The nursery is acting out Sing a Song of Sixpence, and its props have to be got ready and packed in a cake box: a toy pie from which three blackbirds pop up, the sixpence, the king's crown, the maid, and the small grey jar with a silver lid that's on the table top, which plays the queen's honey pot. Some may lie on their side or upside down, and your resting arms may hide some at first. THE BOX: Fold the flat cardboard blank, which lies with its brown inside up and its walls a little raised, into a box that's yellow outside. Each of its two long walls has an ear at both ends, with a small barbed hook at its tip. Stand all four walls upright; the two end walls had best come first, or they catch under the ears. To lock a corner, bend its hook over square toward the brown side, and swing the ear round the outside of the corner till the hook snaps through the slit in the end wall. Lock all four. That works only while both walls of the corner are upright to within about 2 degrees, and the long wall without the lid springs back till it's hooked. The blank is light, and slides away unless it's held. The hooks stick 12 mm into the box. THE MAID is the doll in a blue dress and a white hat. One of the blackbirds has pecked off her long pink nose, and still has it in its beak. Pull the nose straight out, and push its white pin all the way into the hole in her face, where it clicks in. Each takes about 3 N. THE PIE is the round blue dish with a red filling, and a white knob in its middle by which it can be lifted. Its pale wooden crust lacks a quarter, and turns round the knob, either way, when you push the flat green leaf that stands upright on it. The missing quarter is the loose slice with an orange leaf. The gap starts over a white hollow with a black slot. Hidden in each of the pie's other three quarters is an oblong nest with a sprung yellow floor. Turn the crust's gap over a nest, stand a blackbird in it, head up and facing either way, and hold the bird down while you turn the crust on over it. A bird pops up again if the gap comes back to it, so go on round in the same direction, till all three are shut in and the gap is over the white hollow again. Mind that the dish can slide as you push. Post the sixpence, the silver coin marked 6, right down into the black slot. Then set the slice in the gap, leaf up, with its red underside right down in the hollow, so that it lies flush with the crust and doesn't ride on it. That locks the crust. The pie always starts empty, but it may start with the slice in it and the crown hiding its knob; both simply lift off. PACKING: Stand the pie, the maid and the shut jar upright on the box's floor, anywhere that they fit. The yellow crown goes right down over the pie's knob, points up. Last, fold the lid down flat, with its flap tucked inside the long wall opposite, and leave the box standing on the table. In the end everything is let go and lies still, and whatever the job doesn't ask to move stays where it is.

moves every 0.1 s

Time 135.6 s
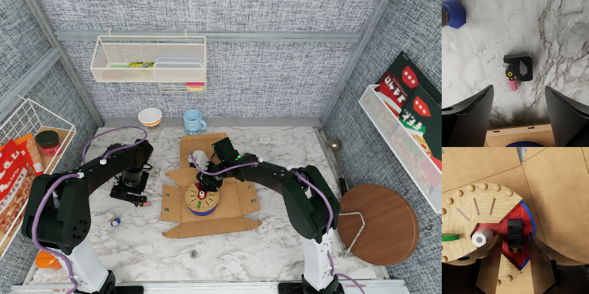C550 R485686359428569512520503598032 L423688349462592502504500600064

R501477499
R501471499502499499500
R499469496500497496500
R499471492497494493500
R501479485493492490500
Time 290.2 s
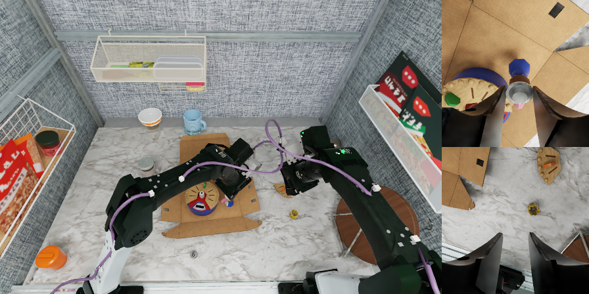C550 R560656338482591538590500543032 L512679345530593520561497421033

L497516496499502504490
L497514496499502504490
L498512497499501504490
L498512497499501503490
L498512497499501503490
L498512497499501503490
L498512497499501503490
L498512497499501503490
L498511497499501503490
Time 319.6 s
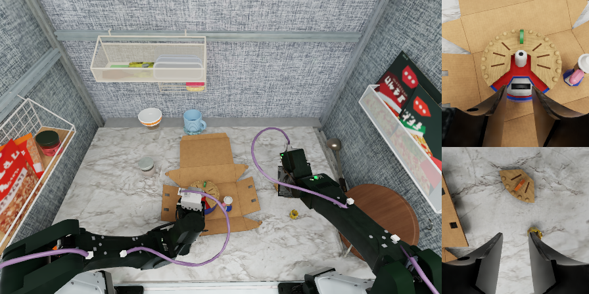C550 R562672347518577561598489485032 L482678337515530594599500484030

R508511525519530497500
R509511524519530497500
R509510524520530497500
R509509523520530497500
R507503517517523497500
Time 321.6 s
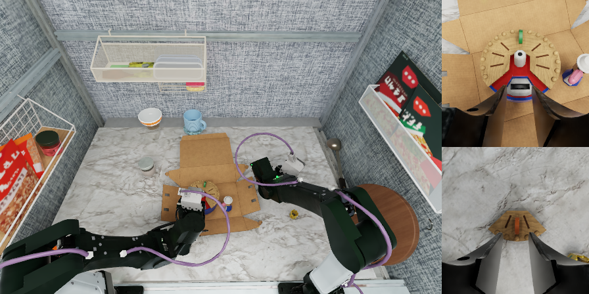C550 R566686359562554557568500426032 L482678337516530594599500483030

R502490503504502496500
R502491502503502496500
R502491502503502496500
R502491502503502496500
R502491502503502496500
R502490503503502496500
R501491502503502497500
R501493502502501497500
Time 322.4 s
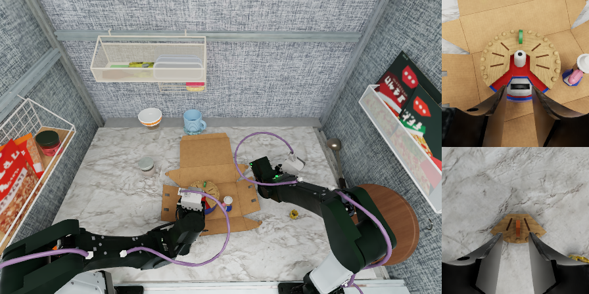C550 R566685360563552557567501426032 L482678337516530594599500483030

R501496500
R501497500
R500497500
R500497500
R500498500
R500498500
R500498500
R500498500
R501498500
R501498500
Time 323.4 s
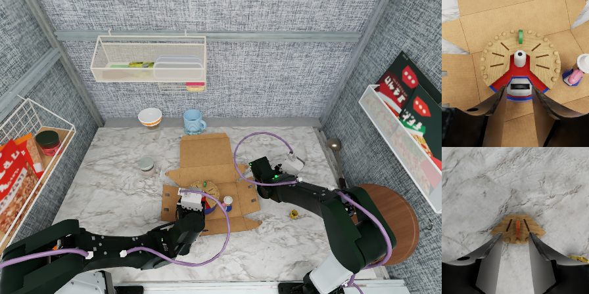C550 R566684360564551557567500425032 L482678337516530594599500483030

hold
hold
R503507502
R505514503500501500500
R505514503
R506517503
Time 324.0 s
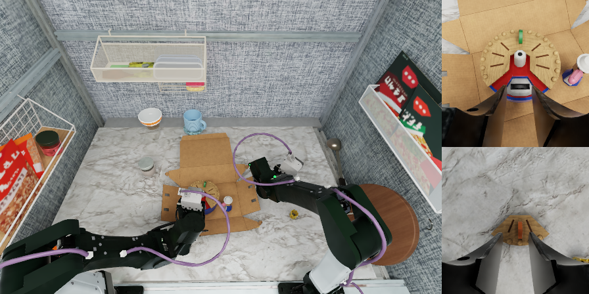C550 R566686361564550558566501425032 L482678337516530594599500483030

R507517501
R509519501500501500500
R510517499
R509515500
R508514500
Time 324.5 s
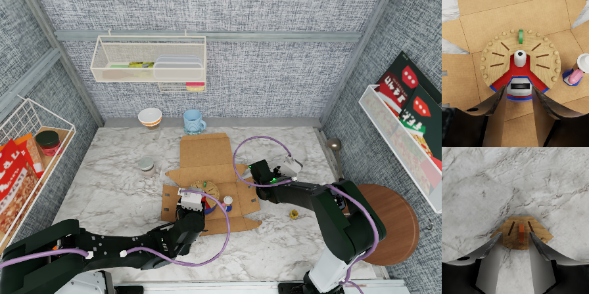C550 R567690362565550558566502425032 L482678337516530594599500483030

R508513499
R508514498
R508514498
R508513498
R507511497
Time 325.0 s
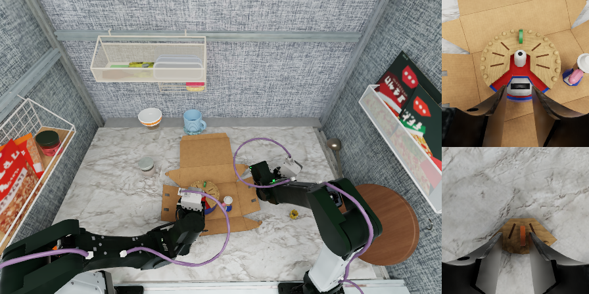C550 R567692363565549558566502425032 L482678337516530594599500483030

R507509497
R506507497
R506508496
R506508496
R506508496
R506508496
R506508496
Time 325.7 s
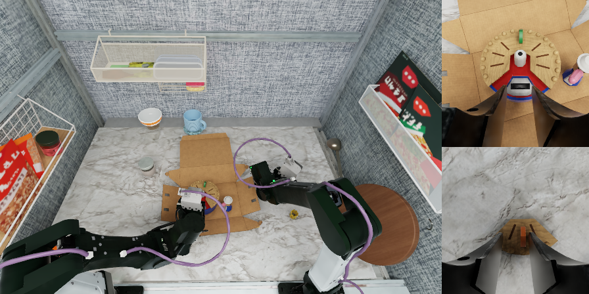C550 R567693363565549558566502425032 L482678337516530594599500483030

R506508496
R505507496
R502505497
R499503499
R498502500
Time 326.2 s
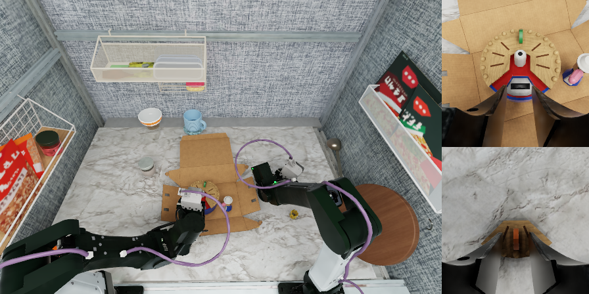C550 R569694362566549557565500424032 L482678337516530594599500483030

R498502500
R498502500
R499502500
R499502500
R499502500
R498502499
R498502499
R499502499
R499502500
R499501500
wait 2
R499501500499500501468
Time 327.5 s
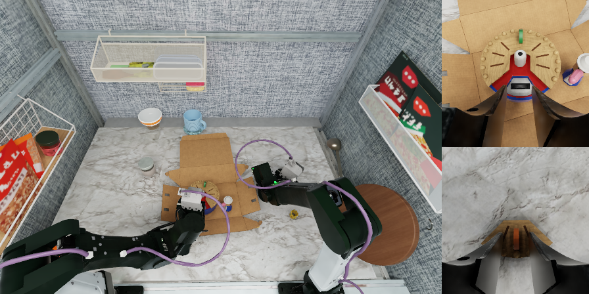C550 R569694362565550557566500425026 L482678337516530594599500483030

R499501500499500501468
R499501500500500501481
R499500500500500500495
R499500500500500500495
R499500500500500500495
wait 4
R499495500 L491494509496502501540
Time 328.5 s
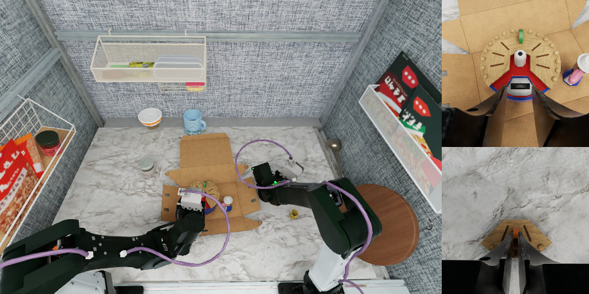C550 R569694362565550557566500425006 L482678337516530594599500483036

R499490500 L481488518493504502540
R499485500 L473482526490506503540
R499484500 L477485522491506504516
R497479500 L483488519489510505510
R495473501501500501495 L485490519487512506500
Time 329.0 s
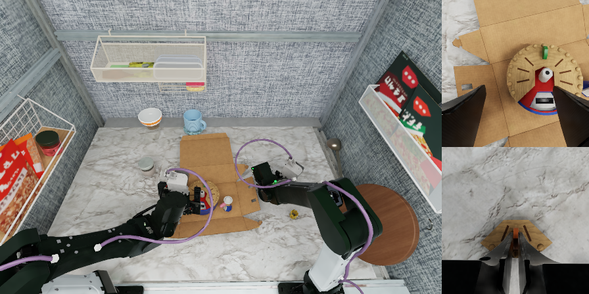C550 R570694361566551555566497425006 L472673346517538591598498482083

R493469502502499502495 L480487523485513506500
R494470504503499502495 L484485520488510505500
R484470500502497503495 L486488517488512504500
R473471498500494503495 L483492517486512505500
R463468496499492504495 L476492522485511505500
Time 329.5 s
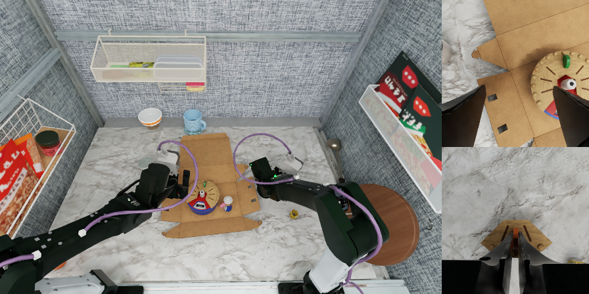C550 R566687361564552556568495427006 L461667355521551583597499476083

R470472497500494504495 L481494518488508504500
R470472494499494505495 L484502516487509504500
R468473491498493505495 L483508515486509505500
R459470489497491505495 L475506523485508504500
R464472491498493505495 L479502520489506503500
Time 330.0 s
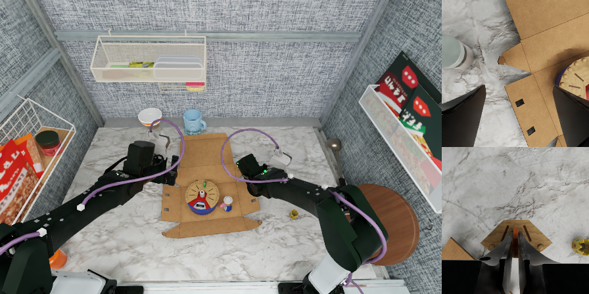C550 R553681359556556560575494435006 L450666365520563575597500475083

R466472490498493505495 L480504518488506503500
R467473489497493504495 L479508518487505503500
R461471487496491504495 L474510524486504503500
R467475490497493504495 L476509519489503502500
R468479488496493504495 L476512517489503502500
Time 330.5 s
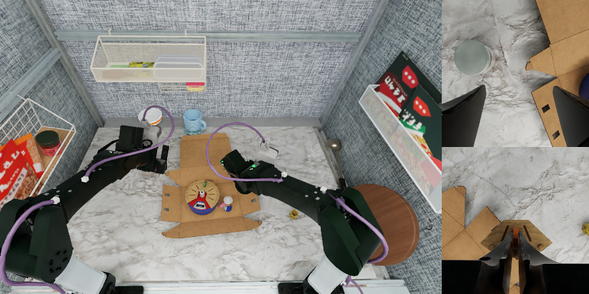C550 R540672357548561564582495443006 L440669373517573566597500475083

R469483487494493503495 L477512517488503502500
R462483486494491503495 L473513525487502503500
R466486488495493503495 L476512520489501502500
R467489487495493503495 L473515517488501502500
R467491486494493503495 L473515516488501502500
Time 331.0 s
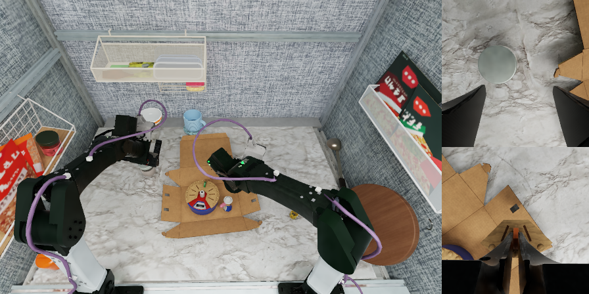C550 R528668354540565565587495452006 L430674381513581557597501477083

R461490486494491503495 L470514523487501502500
R467491488495493503495 L476513518489501502500
R465493487495492503495 L484511506491501501500
R463496486495492503495 L495507496493502499500
R456496485495491504495 L500501496496503499500
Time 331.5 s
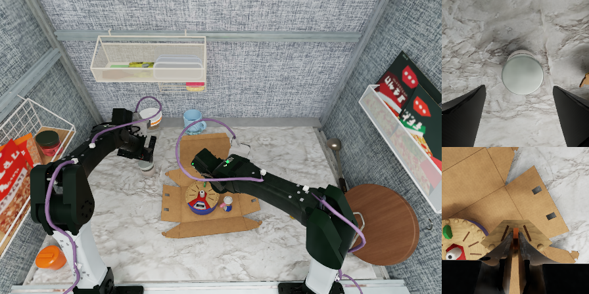C550 R514666351531570565592494462006 L422677386510586550598502478083

R452500484496490505495 L501499499498502499500
R453503484496490505495 L501499501499502498500
R454506484496490505495 L501499502
R465503488497493504495 L501499502
R464502489498493505495 L501499502
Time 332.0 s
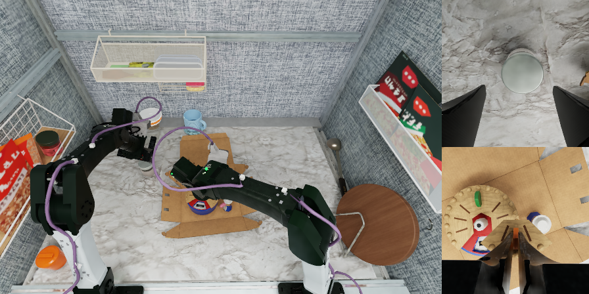C550 R498670346521574564596495474006 L422678386510586549598502478083

R465501491498493505495 L501499502
R463501491498493506495 L501499502
R464501491499493506495 L501499502
R471500492499494505495
R477501495500495505495 L500502500
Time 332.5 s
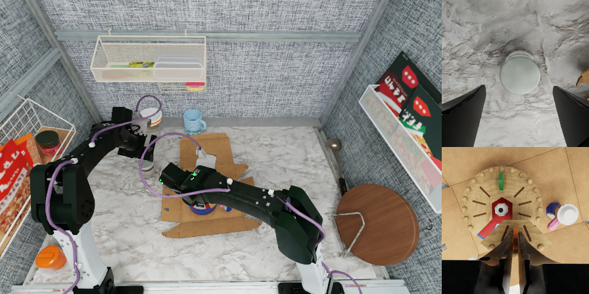C550 R489673343515576563598497480006 L423676387512586550597500477083

R481501497500496504495 L500503499
R484502498500497504495 L499503499
R487502497500497503495 L499503500
R488503497500497503495 L499502500
R490503497501498502495 L499503500
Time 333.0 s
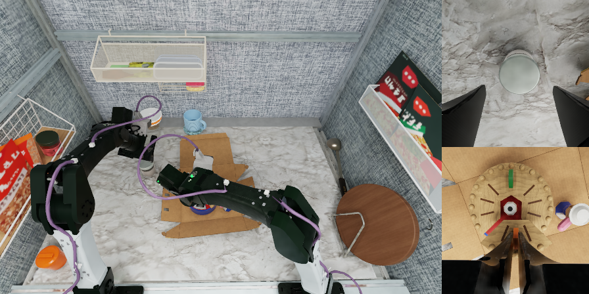C550 R486675343512576564598500481006 L423676387512586549597500476083

R492506496 L499503500
R494509495 L499503500
R496507495 L500503500
R496504496 L499502500
R496501497 L499502500
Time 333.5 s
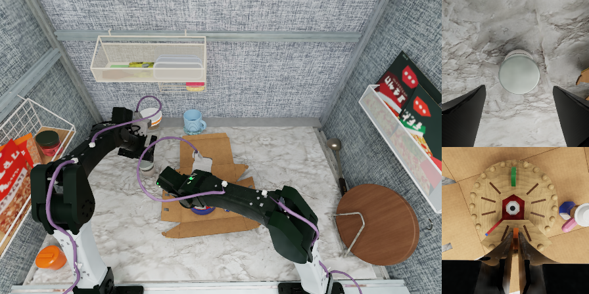C550 R485677343512576564598500482006 L423677387512586549597500476083

R496500497
R496500496
R497500496
R497500496
R497500496
R497500496
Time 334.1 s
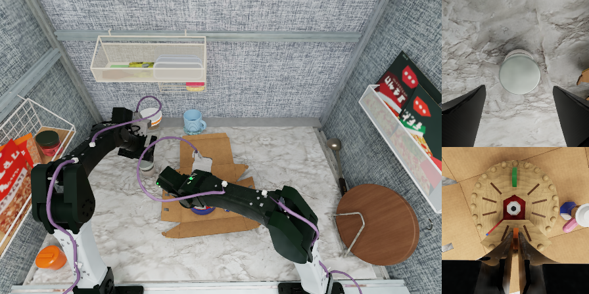C550 R485677343511576564598501482006 L423677387512587549597500476083

R497500496
R497500497
R498500498
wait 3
R500503500
R500506500500499501495
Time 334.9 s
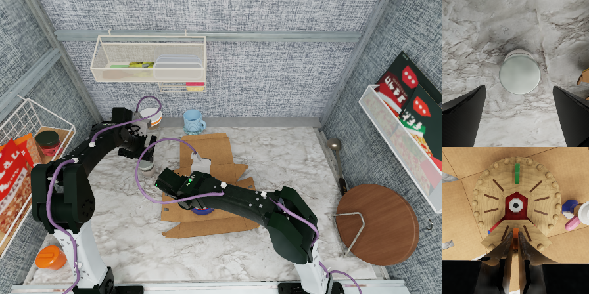C550 R484678342511576564599501483006 L423677387512586549597500476083

R499508500
R499508500501499501495
R497505501
R497505501
R497505501
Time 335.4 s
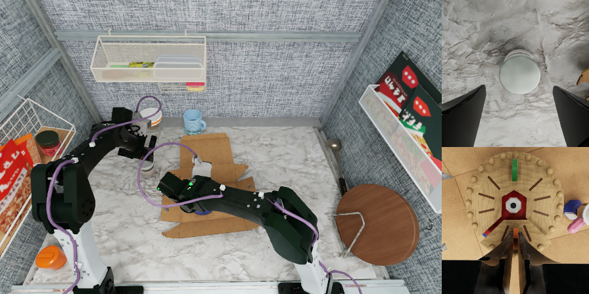C550 R484682342511576564599501483006 L423677387512587549597500476083

R497505501
R497507500
R498507500
R498507500
R499506501
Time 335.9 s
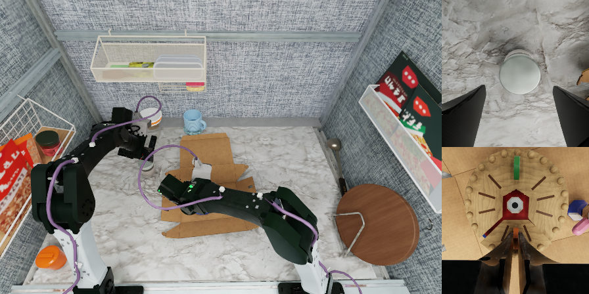C550 R484684342510576565599502483006 L423677387512587549597500476083

R499505501
R499505501
R499505502
R499505503
R500505505
R500505507
R501505509
R501504510
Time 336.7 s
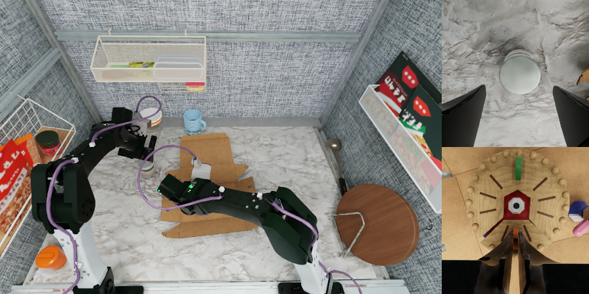C550 R484684342509576565599501485006 L423677387512587549597500476083

R500504510
R501504511
R501504512501501500495
R501503512502501500495
R501503512504502500495
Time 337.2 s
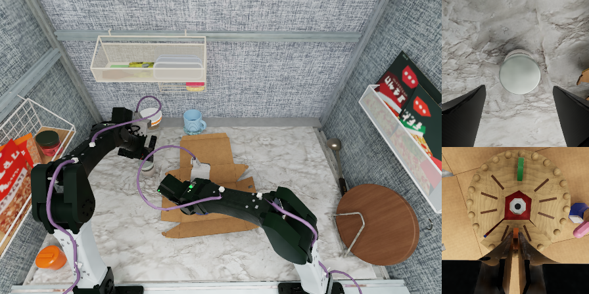C550 R483684342508575565599501486006 L423677387512587549597500476083

R501503511506502500495
R502503510509502499495
R502502510511502499495
R502502509512503500495
R502502509512503500495
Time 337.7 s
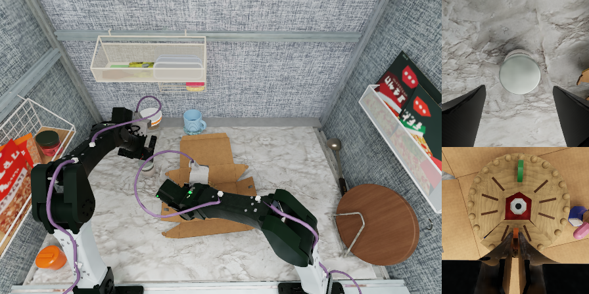C550 R483684342509570571599500487006 L423677387512587549597500476083

R501501509513503500495
R501501508513503500495
R501502508511503501495
R501502508510503501495
R501502507509503502495
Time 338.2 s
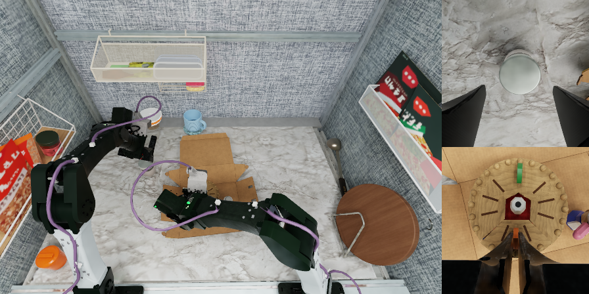C550 R483684342511560579599499487006 L423677387512587549597500476083

R501503507508503502495
R501503506507502502495
R500503506507502502495
R500504505506502503495
R500504505506502503495
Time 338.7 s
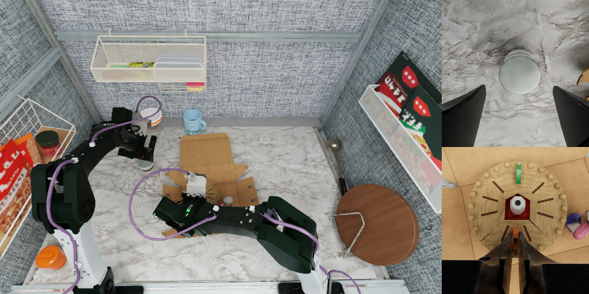C550 R483684342512553584599498487006 L423677387512587549597500476083

R500503504506502503495
R500503504506502502495
R500504503505502502495
R500504503505502502495
R500504503504502502495
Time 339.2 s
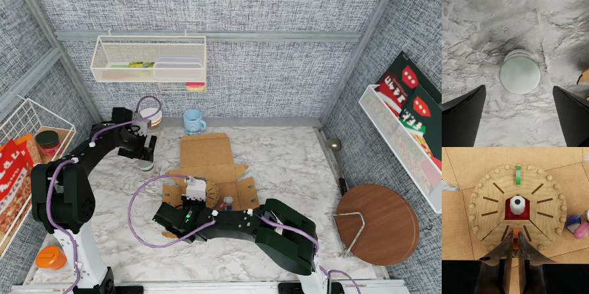C550 R483684341512547588599499487006 L423677387512587549597500476083

R500505504503502502495
R500505504
R500505504
R500505504
R500505504
R500505504
R500505504
R500505504
R500505504
R500505504
R500505504
R500505504
R500505504 L501508501
R500505504 L502516503
R500505504 L501517503
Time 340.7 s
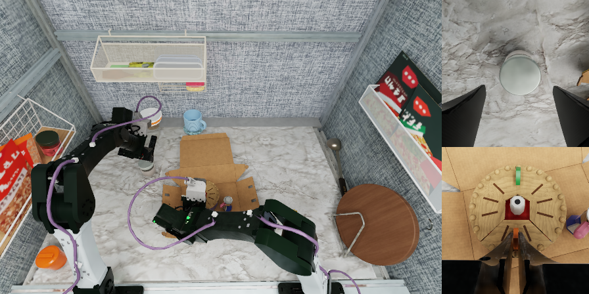C550 R483684341512545588599499486006 L423678387512586549597500476083

R500505504 L501522503
R500505504 L500523501
R500505504 L501523502
R500505504 L500519502
R500505504 L500518502
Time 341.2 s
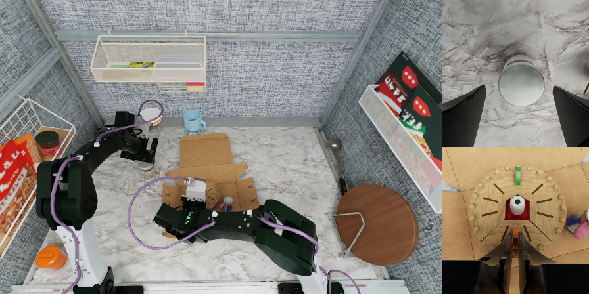C550 R483684341512545588599499486006 L423683388512586549597500476083

R500505504 L500517501
R500505504 L500516500
R500505504 L500517499
R500505504 L501517499
R500505504 L501515499
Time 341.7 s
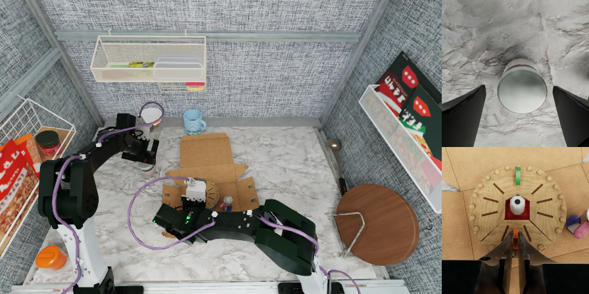C550 R483684341512545588599499486006 L423686389512586549597500476083

R500505504 L501513498
R500505504 L501511498
R500505504 L501510497
R500505504 L501509497
R500505504 L501509497
R500505504 L500509497
R500505504 L500509497
R500505504 L500509497
R500505504 L501509497
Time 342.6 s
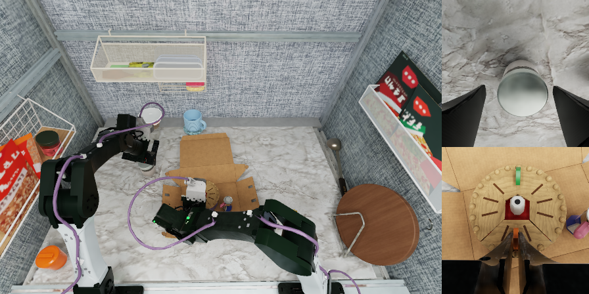C550 R483684341512545588599500486006 L423686389512586550597500476083

R500505504 L500509497
R500505504 L500509497
R500505504 L501507497
R500505504 L500507498
R500505504 L501507498
R500505504 L500506498
R500505504 L500506498
R500505504 L500506498
R500505504 L501506498
R500505504 L501506498
R500505504 L500506498
R500505504 L500505498
